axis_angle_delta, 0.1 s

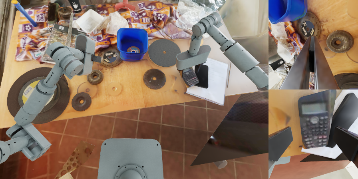R 665 -334 78, -10 -28 -96, 26 -93 24, 84. L 681 195 171, 48 -11 -87, -85 17 -49, 0. Base. Head 0 70. Camera 304 3 754, 34 -2 -94, 2 -100 2

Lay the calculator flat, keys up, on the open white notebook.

right position: -0.6 -0.8 -2.0; gripper: 8.4
base: 0.0 0.0 0.0
